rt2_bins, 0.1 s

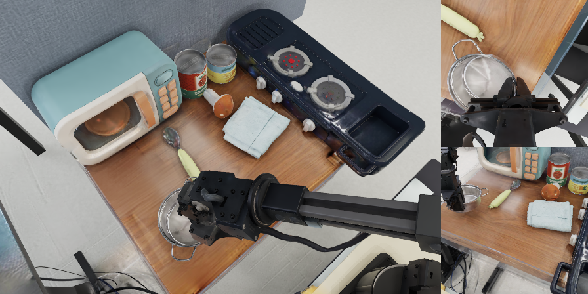R 242 138 67, -3 -2 -100, -89 -46 3, 9. Camera 154 198 545, 36 -29 -89, -61 -79 1

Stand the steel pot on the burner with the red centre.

0 128 128 128 128 128 128 255
